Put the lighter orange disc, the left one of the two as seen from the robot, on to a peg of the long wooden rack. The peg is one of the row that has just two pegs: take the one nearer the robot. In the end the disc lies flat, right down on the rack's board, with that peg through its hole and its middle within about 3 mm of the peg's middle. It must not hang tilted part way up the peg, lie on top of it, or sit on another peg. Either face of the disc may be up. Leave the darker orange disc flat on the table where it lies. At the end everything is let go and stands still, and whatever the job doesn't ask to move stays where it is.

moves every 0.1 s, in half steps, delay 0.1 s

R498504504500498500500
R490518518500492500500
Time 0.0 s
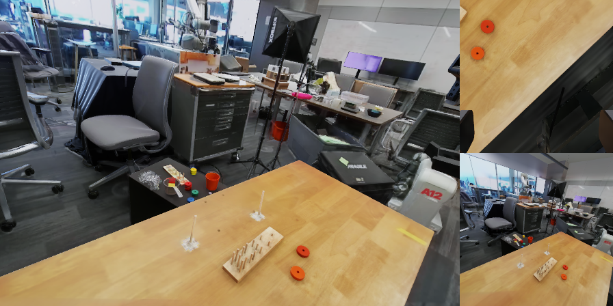C527 R608510344499600504600502494085

R476538535500482500500
R462562550499472498500
R451584559499464498500
R441606565496456498500
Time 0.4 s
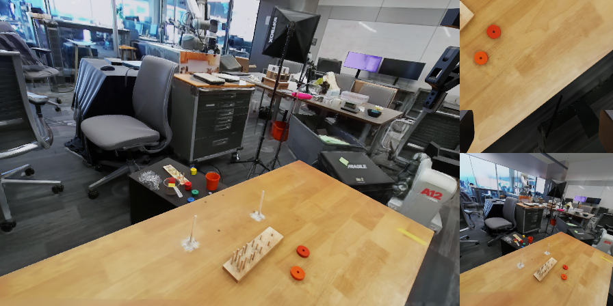C527 R604517351499600504600501506085

R431628564496450498500
R424648556496444498500
R420664542499442498500
R419676527499438498500
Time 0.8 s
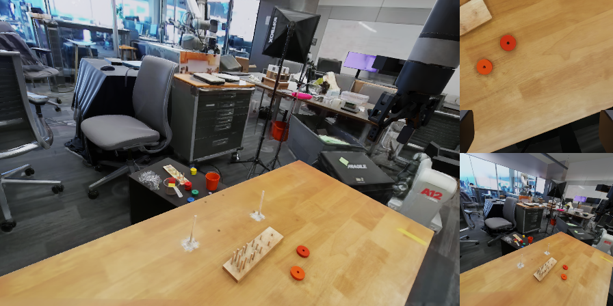C527 R591540363499600503593500537085

R420684510498438497500
R425688491496436498500
R434688471496438498500
R444682456496438498500
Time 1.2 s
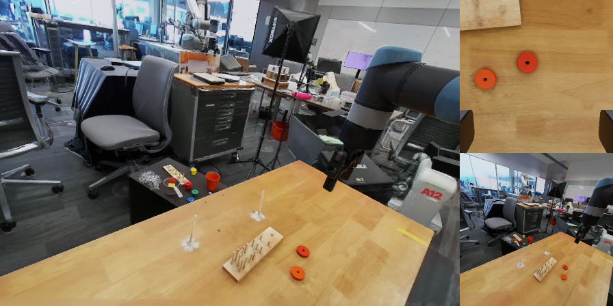C527 R576573365499600502571500570085

R456672445498442497500
R467656436498446497500
R476638433499452498500
R485616435497458499500
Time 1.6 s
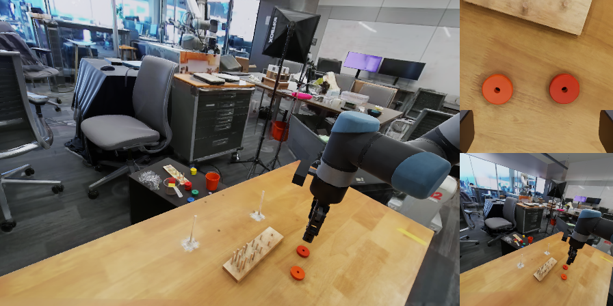C527 R567606355499600501538499592085

R494594443497466499500
R498570453496474498500
R502544468499484498500
R503520482499492498500
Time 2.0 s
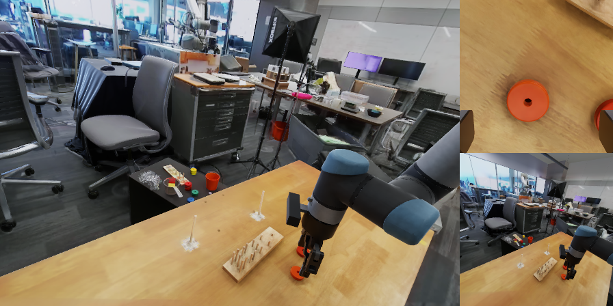C527 R566619347500600500521500598085

R504506491
R503502494
R501502495
R502502496
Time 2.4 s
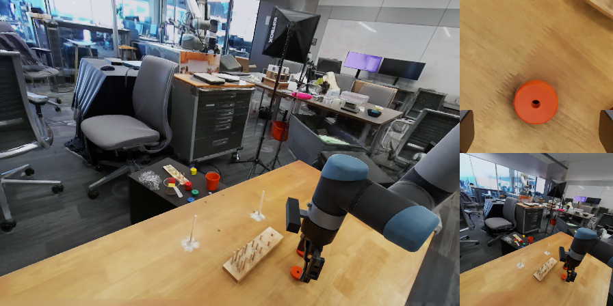C527 R566620346500600500520500598085

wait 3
R500512500500500500487
R497524502500500500487
R495532503500500500488
R495526503
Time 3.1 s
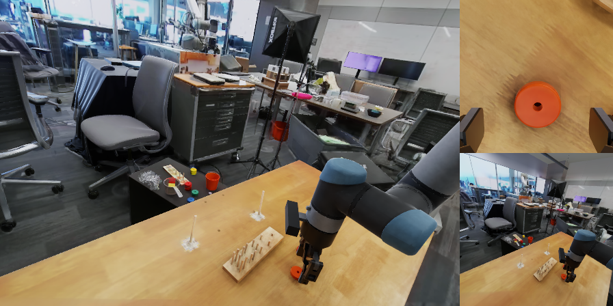C527 R566623346500600500520500598072

R497520502
R497514502
R497508502500500500460
R497502502500500500460
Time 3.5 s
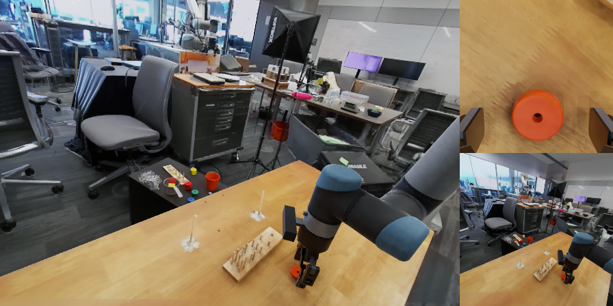C527 R566627346500600500520500598070

R498498501500500500460
R498496501500500500470
R498492501500500500485
R497490502501500502491
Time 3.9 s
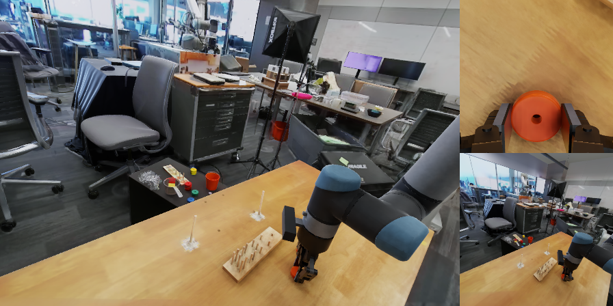C527 R566626346501600499520501598034

R498478504501500502491
R497470502501500502491
R484456516
R472450531
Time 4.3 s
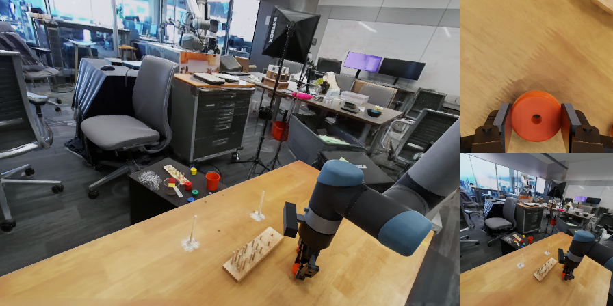C527 R565623347500600499520501598034

R459430545
R456414547
R468436533
R485470514
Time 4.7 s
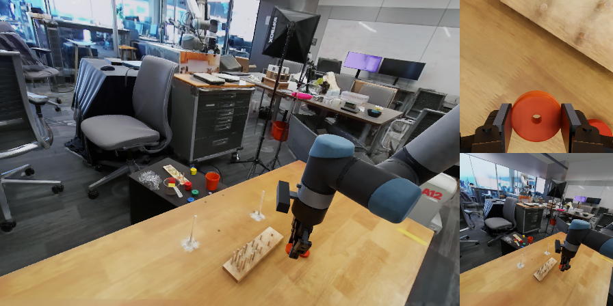C527 R559611353500600499520501598034

R497498502
hold
R497498502
R498498501
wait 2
R479514524
R443550564
R430568578
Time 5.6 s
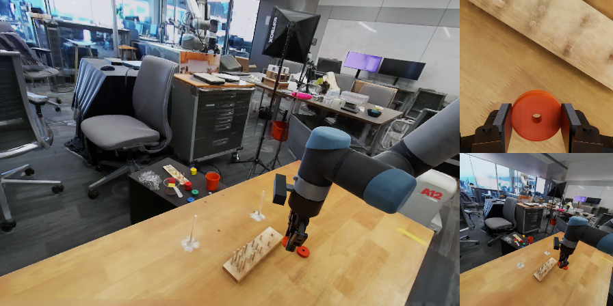C527 R556611357500600500520500598034

R457548549
R488516512
hold
hold
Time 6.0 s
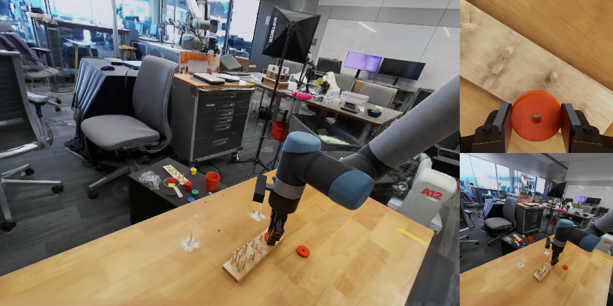C527 R549618365500600500520500598034

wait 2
R502504499
R500506500
R500506500
R500504500
R500504500
R500506500
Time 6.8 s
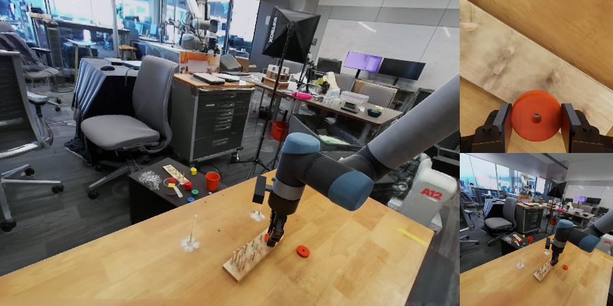C527 R549618365500600500520500598034

R500506500
R500506500
R500506500
R500506500
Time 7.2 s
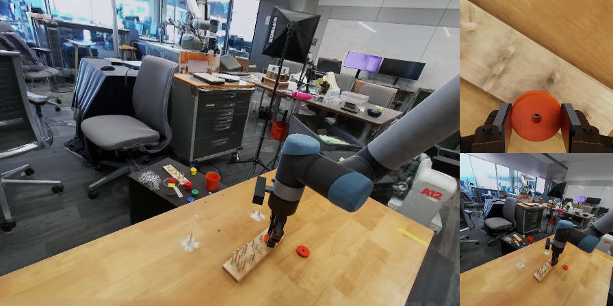C527 R549619365500600500520500598034

R498506501
R498508501
R500508500
R501508502
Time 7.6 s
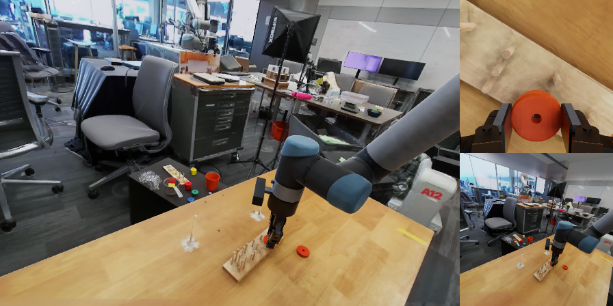C527 R549620365500600500520500598034

R501506502
R498506501
R498506501
R499506503
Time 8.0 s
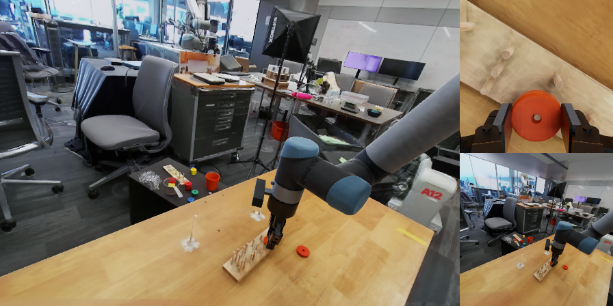C527 R549621365500600500520500598034

R501506502
R501506502
R501506502
R501508502
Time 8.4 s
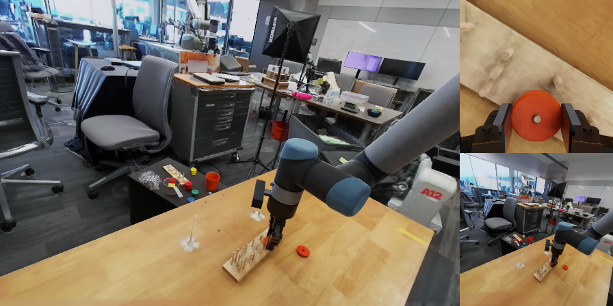C527 R549622365500600500520500598034

R499508503
R499508503
R499504503
hold
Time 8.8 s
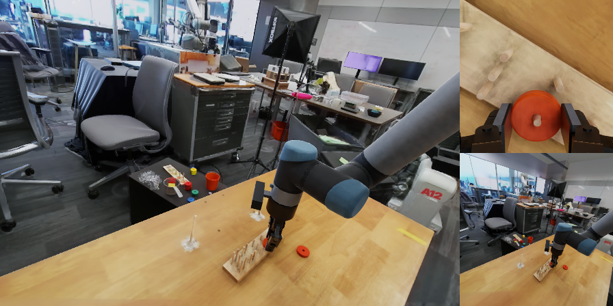C527 R549623365500600500520500598034

hold
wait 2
R501500502500500500516
R501500502500500500516
R500500500500500500516
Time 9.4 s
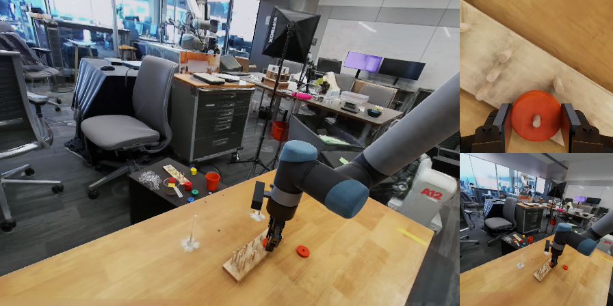C527 R549623365500600500520500598038

R500500500500500500507
R500488500
R500478500
R500442500
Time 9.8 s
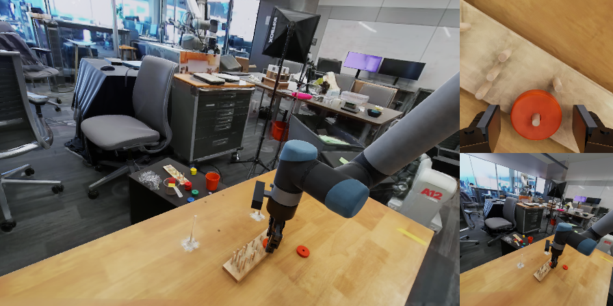C527 R549622365500600500520500598050

R500414500
R500394500500500500535
R502398499500500500535
R502436499500500500533
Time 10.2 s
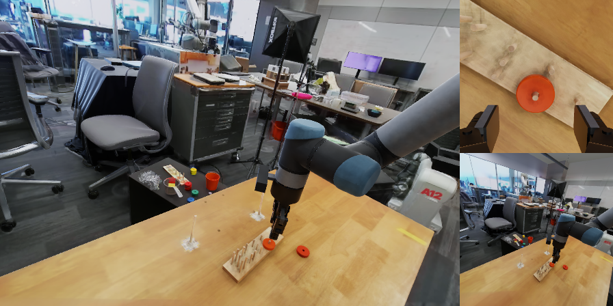C527 R549608365500600499520501598058

R500472500502500499521
R500498500500500500509
hold
hold
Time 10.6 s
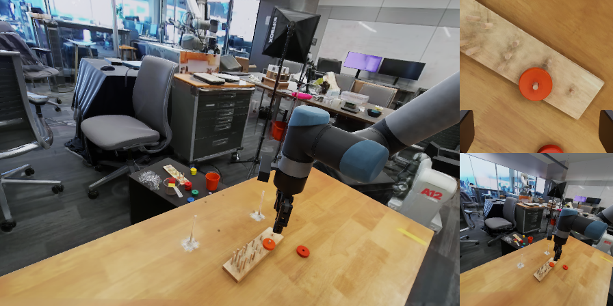C527 R549602365500600500520500598085

hold
hold
hold
hold
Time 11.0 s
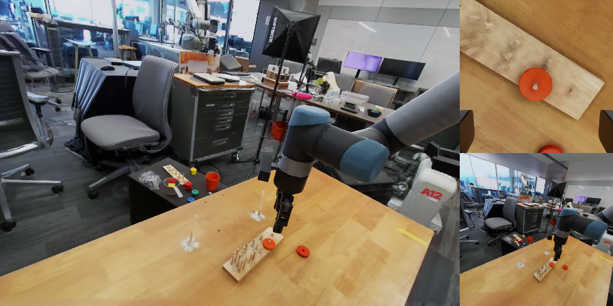C527 R549602365500600499520501598085

hold
hold
hold
hold
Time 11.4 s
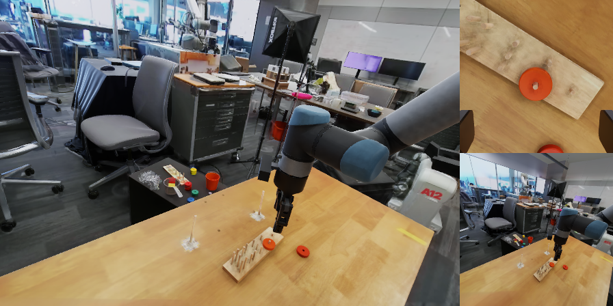C527 R549602365500600499520501598085

hold
hold
hold
hold
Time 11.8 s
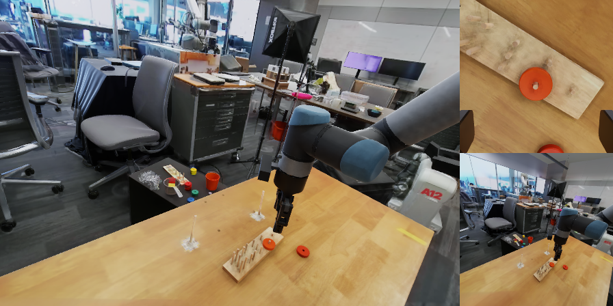C527 R549602365500600499520501598085

done
